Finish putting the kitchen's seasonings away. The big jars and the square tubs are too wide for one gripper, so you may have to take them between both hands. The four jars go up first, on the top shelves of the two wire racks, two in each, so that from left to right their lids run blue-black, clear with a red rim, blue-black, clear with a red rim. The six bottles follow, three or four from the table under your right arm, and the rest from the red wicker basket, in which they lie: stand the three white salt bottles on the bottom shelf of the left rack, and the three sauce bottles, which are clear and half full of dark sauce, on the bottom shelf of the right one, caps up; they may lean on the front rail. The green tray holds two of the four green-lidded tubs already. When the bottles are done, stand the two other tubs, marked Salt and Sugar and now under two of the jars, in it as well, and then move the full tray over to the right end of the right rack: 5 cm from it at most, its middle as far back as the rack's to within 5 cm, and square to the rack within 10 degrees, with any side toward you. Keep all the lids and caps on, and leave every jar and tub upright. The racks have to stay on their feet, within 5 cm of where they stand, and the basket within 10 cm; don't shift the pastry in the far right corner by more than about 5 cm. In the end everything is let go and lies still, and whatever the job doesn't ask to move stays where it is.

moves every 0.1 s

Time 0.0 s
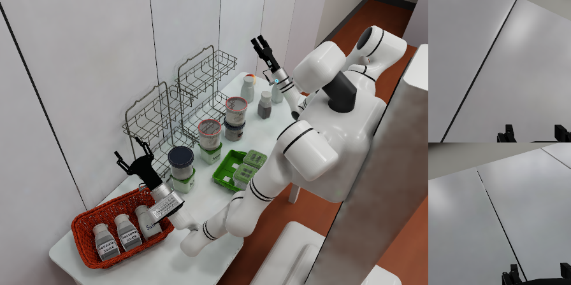C547 R541690560445436553545531584062e600698493 L438693422441442556579471554062e519700373

R500501505497499498460 L499489507504505497460
R500502509493498496460 L499479515508510494460
R499505513486497492463e543524436 L501470525511516490464
R501508515480498490483e562517445 L502464532512521486483
R505508517473497493493e562508455 L505462535510522486493
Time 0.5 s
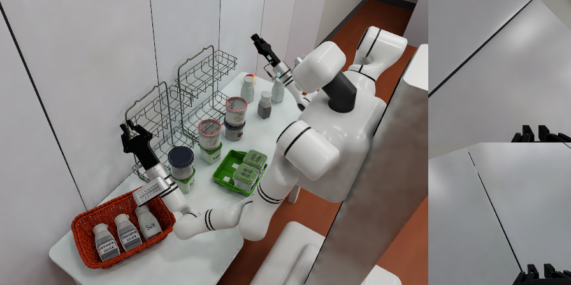C547 R538690565435450557543538582015e611703479 L438678434447441561584451524015e527702372

R506512514471497493500e553501467 L507468535508521485500
R508516511475499491500 L510474535504521484500e501499479
R506515509477499491500 L513478535501521484500e495496473
R502513502478498491500 L515485529498518484500
R501512498477498491500 L518490530496517483500
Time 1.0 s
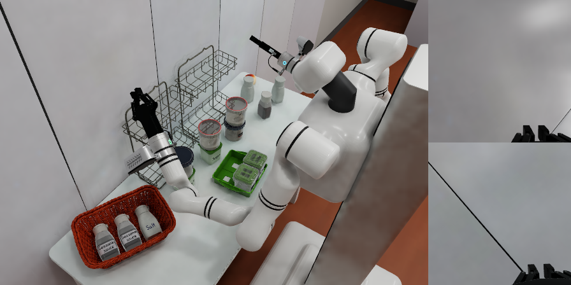C547 R537695568427488568545565561015e633701472 L446666453457452576567426491014e526701362

R500513493476497492500 L523497531493515483500
R499513489475497493500 L525502530490514483500
R498513485475497493500 L530510529488512482500e477477464
R495512480474496494500 L532515529486510482500
R493513474473495495500 L536523528485508479500
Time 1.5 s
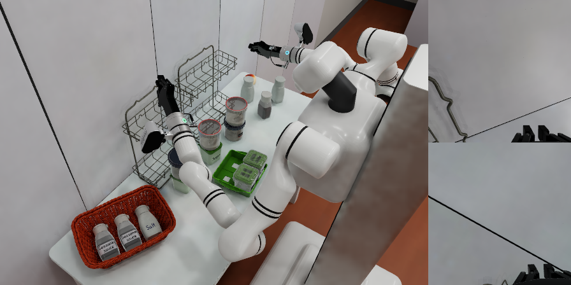C547 R536702560424527559550582527015e646691488 L461671469465481592533406493014e516692348

R493513470473495495500e504479540 L539527528483507478500
R492512466472495496500e499480537 L544533527482505476500
R491513460471494497500 L546537527481502476500
R490513456471493498500 L552544527481500473500
R491513455470494498500 L555547527481498472500
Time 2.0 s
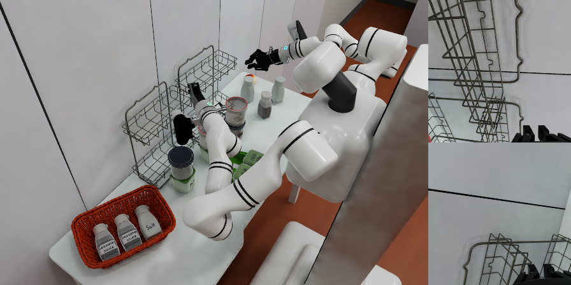C547 R532709540422555529554583487015e646681505 L484691483469527591486404524014e499680356

R491514452469494499500 L561552527481495470500
R490513450470493500500 L566555527481493468500
R492511458476494500500 L558547522485494474500
R494508467482495500500 L546537517489495480500e524515548
R497504483490498500500 L524519509495497490500e516509523
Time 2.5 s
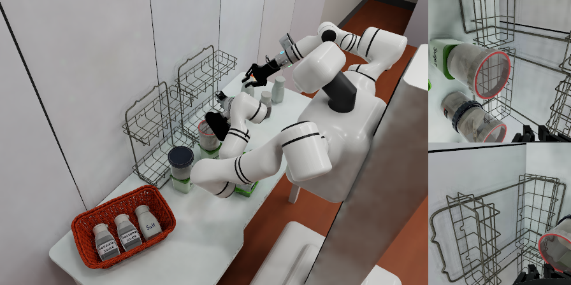C547 R528715519421561497557572459015e644678511 L508714492479560577444428542014e502687386

R499502494497500500500 L512505504499499496500
hold
hold
hold
hold
R503515506499503500500 L502514510500504500500
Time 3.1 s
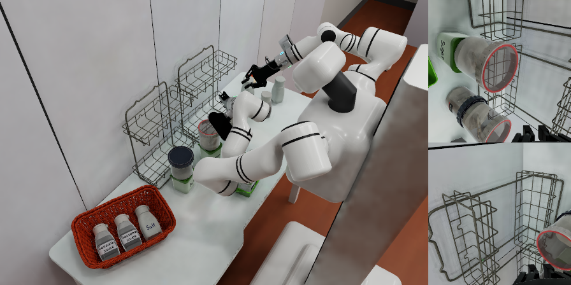C547 R528716519421561497556571458015e644679509 L510716494481561577443429542014e504688388

R507529513499506500500 L503529520500507500500
R510544518499509499500 L504544525499508500500
R510550519500511500500 L506549529500509500500
R506544510499507500500 L507543521500507499500
R501534502499504500500 L506533511500503499500e504502504
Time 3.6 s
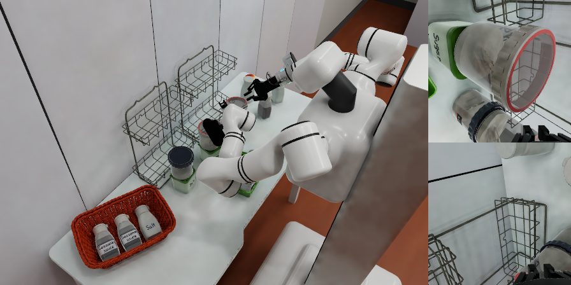C547 R532736526421562506552571452015e646687499 L511736505490561578449429549014e506689389

R495514496 L509516508
R493503490 L511502508
R492496489 L513496509
R492497486 L513497508
R493498487 L514497507e498495508
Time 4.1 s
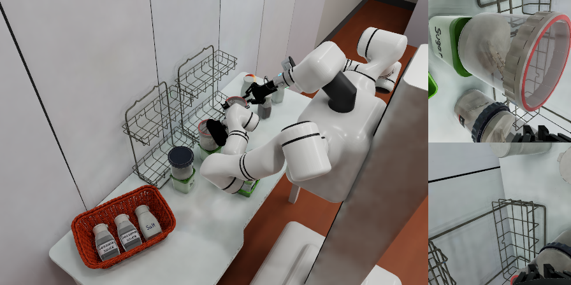C547 R530738525422562510550571451014e644690496 L512739507487562577449429549014e508689392

R494498487498497501500 L515497505501502498500e496495505
R494485487497497502500 L515483505502504499500
R494472488497498502500 L515470505502503498500
R493459492499497502500 L515456509503503498500
R495455494500496501500 L517451510503503498500
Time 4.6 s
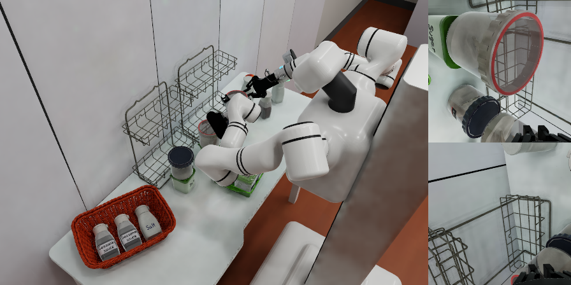C547 R530728525422562509551570450014e644687500 L512729508487563576449430549013e504684396

R496447497500496501500 L518443513503502498500e487473523
R496441499499495501500 L519437515503502498500e488467529
R496438500500494502500 L518433516503502500500
R497438499500494501500 L519434516502502500500
R496440500499494501500 L518435517502502500500
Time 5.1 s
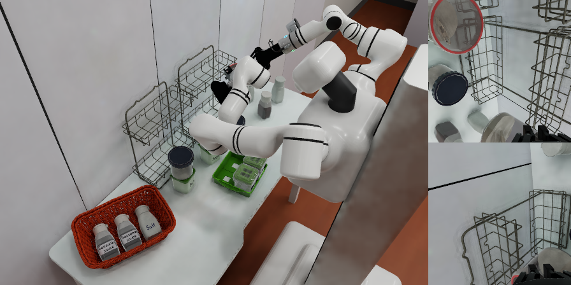C547 R531700530422562507552571452014e642672516 L514701512483563576446430547013e500669409

R494440503499494501500 L516435519503502499500
R482452511499494501500 L504448528503502499500
R471464519499494501500 L492460537503502499500
R462480523499495502500 L483477541503502499500
R458490524499495502500 L479488542503502499500
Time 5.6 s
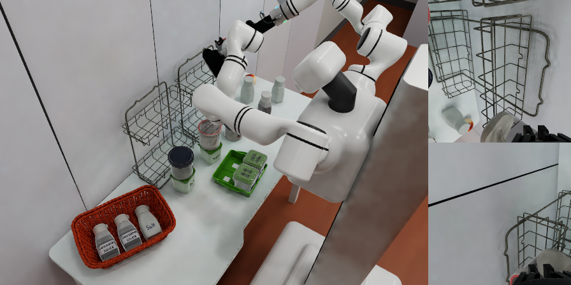C547 R521684544422563503555570455014e630659528 L504684526481563575445430545013e501654419

R461496519499496502500e463491511 L483494537503502498500
R465494515499497502500 L487494533503502498500
R478494504498497502500 L501495521503502498500
R488492494498497503500 L511494511503502498500
R494494489498497502500 L515495506502503499500
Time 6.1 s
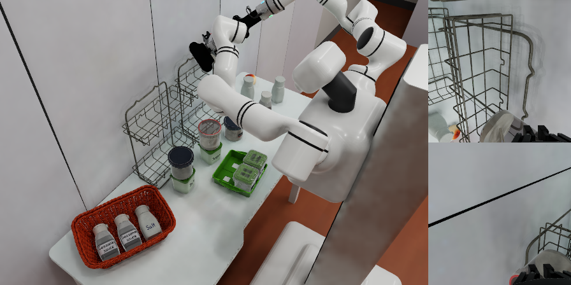C547 R512685552422563502555570456013e619656531 L495684534480563575444430544013e504650422

R494494488498497502500 L515495506502503499500
R494494489499498502500 L515494507502503499500
R494494489499498502500 L515494507502504499500
R494494489499497502500 L515494507503504499500
R494494489499497502500 L515494507503503498500
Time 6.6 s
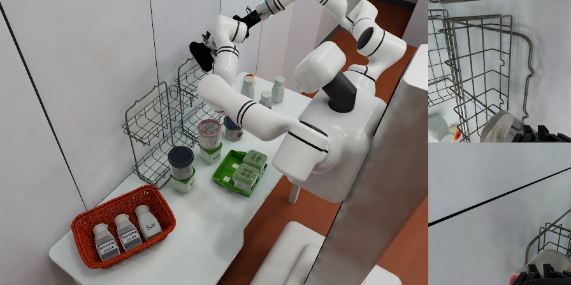C547 R512685552422563503555570456013e619656531 L495684534480563575445429544013e504650422

R494494489498497502500 L515494507503503498500
R494494489498497502500 L515494507503503498500
R494494489498497502500 L515494507503503499500
R494494489499498502500 L514494507503504499500
R494494489499498502500 L514494507502504499500
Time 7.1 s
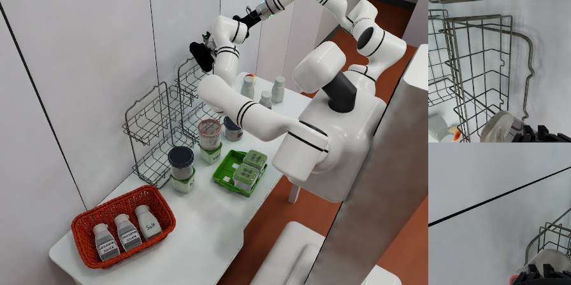C547 R512685552422563502555570455013e619656531 L495685534480563575445429544013e504650422

R494494489499497502500 L515494507503503498500
R494494490499497502500 L515493507503503498500
R494494489498497502500 L515493507503504499500
R494494489498497502500 L515493507503503499500
R494494489498498502500 L515493507503503498500
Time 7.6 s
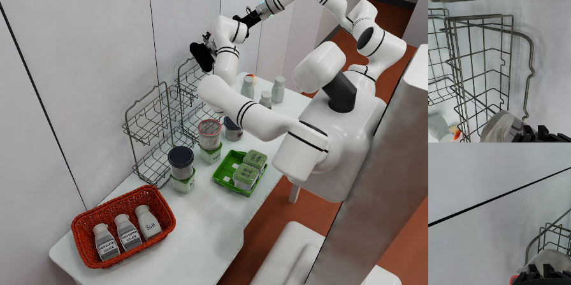C547 R512685552422563502555570455013e619656531 L495685534480563575444429544013e504650422

R494494489499498502500 L514494507502504498500
R494494489499497502500 L514494507502504498500
R494494489499497502500 L515493507503503498500
R494494489498497502500 L515491508503503499500
R494494489498497502500 L515492508503503499500
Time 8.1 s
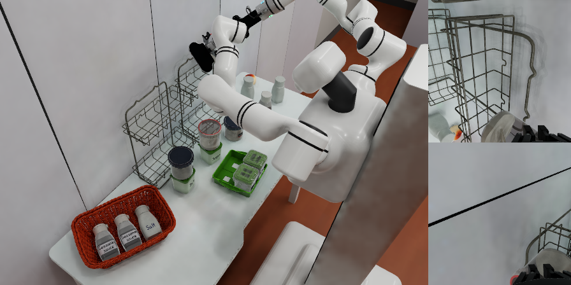C547 R512685552422563502556570456013e619656531 L495685534480563575444430545013e504650422

R494494489498498502500 L514492507503503499500
R494494488499497502500 L514493507503503499500
R494494488499497502500 L514493507503503499500
R494494488499497502500 L514493507503504499500
R495505489499497502500 L515505507503504499500
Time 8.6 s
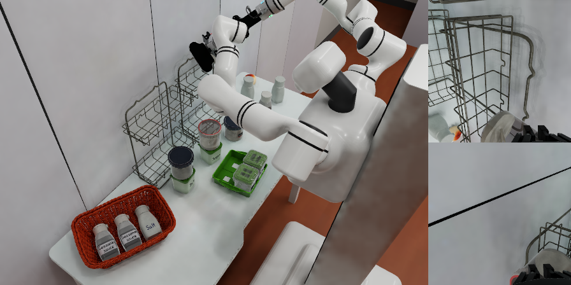C547 R512685552422563502555571456013e619657530 L495685534480563575445429544013e504651422

R495517489499497502500 L515516507503503498500
R495524489498498502500 L516522507502503498500
R494522489498498502500 L515520507503503498500
R494516489498498502500 L515515507503503498500
R495512489498498502500 L515510507503504499500
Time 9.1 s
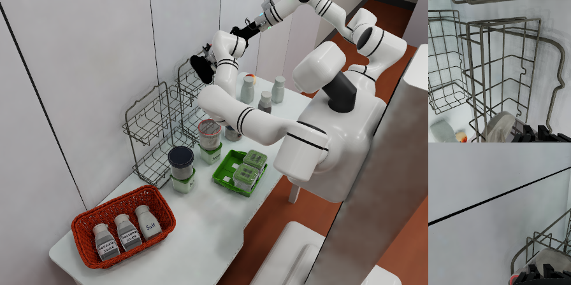C547 R512696552422562502555571456013e621663528 L495697534480563575444430544013e505657421

R495504490498498502500 L515501508503504499500
R495499489498497501500 L515497507503503498500
R495497488498497501500 L515495507502503498500
R495497488498497501500 L515495507502503499500
R495497488498497501500 L515495507502503498500
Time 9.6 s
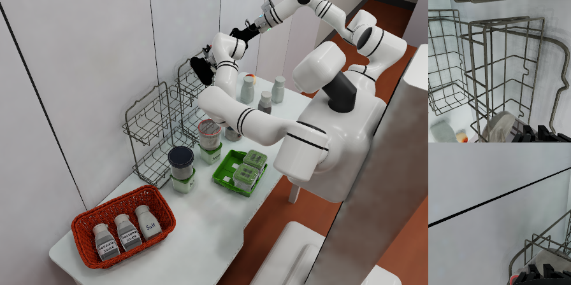C547 R512697553422562502555571456013e621664528 L495697534480563575445429544013e505658420

R495497488498497501500 L515495507503503498500
R495497488498497501500 L515495506503503498500
R495497488499498501500 L515495506502503499500
R495497488499498501500 L515495507502503499500
R495497488499497501500 L515495507502503499500
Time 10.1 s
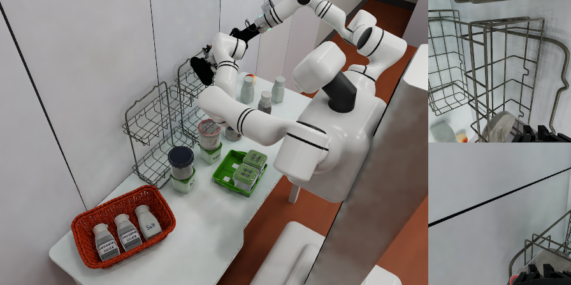C547 R512697552422562503555571456013e621664528 L495697534480563575445429544013e505658420

R495497488498497502500 L515495507503503498500
R495497488498497502500 L515495507503503498500
R498498494498497501500 L510497502503504498500
R500499499498497501500 L505498498502504499500
R502500503 L500499495502502498500
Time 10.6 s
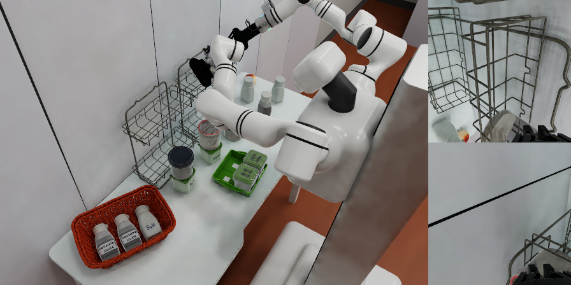C547 R512697553421562500555571456013e622664528 L496697533483562577445429545013e503660418

R504501507 L494500493
R515500497 L503501485
R524498485 L517500478
R537500472 L532500467
R545501464 L536501458
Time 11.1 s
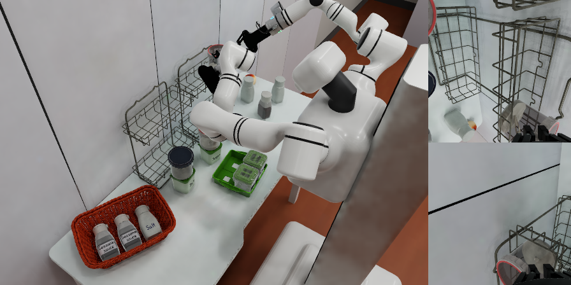C547 R522696545420561499555571456013e631666525 L506696523484561578444429544013e500665411

R528511456 L518509450
R507519452 L498517445
R486521449500498500500 L476524443499497500500
R476521452 L470526445499496500500
R471520452 L466527445499496500500
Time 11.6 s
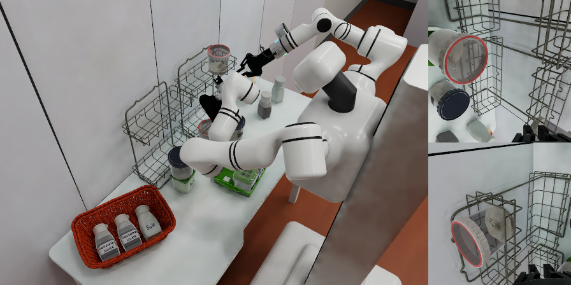C547 R522707520422562498556570456013e636674518 L504705497483561578444429543013e495676390

R470518451501497502500 L467526446
R470519450501497502500 L467526445
R470519450 L469527445499497500500
R476514459500498501500 L475523455499497500500e513506444
R481509470 L482518465e513502458
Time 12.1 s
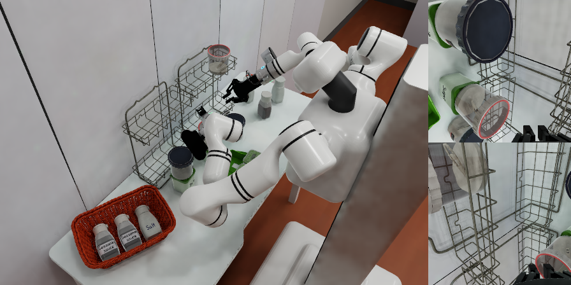C547 R509716498421561496557571458013e622688511 L490716473480561577444429542013e497680360

R490504486 L491508482
R496501495 L496504492
hold
hold
hold
R497514502 L498515502
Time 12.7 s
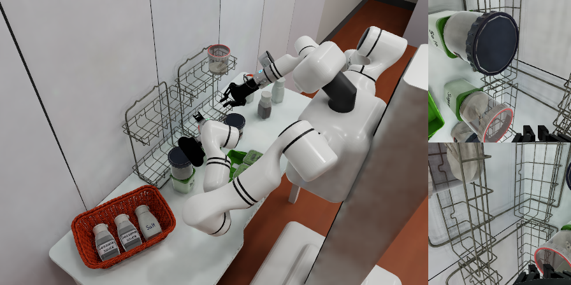C547 R507718495421561496557571459013e620690509 L489718470480561577444429542013e499681355

R495528502 L497529504
R495542501 L497543505
R493546502 L498546508
R495541500 L500541506
R496530498 L502530505
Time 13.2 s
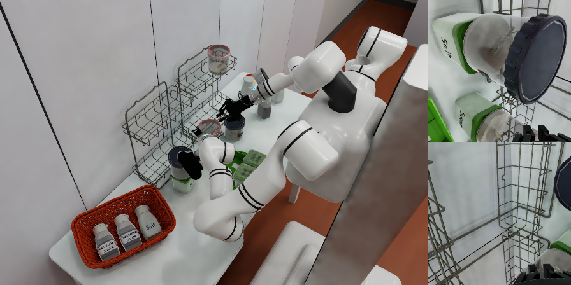C547 R504737496421561496557571459013e622695502 L487737473480561577444429542013e505688356

R495513493 L506514507
R495502489 L510503509
R494497486 L512497511
R494497485 L512497511
R495497486 L512497509
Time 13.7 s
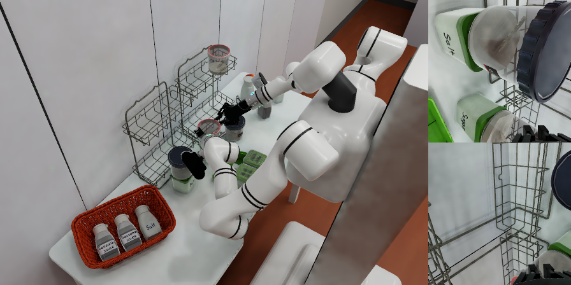C547 R503739495421562499557571459013e620697498 L488739475477562575444429542013e508691359

R496497485498498501500 L513497508
R497484485497497501500 L513483507502502498500
R497470484497497501500 L513470506502502498500
R493456485498497502500 L510455506503502498500
R492452482499497502500 L509450504503502499500
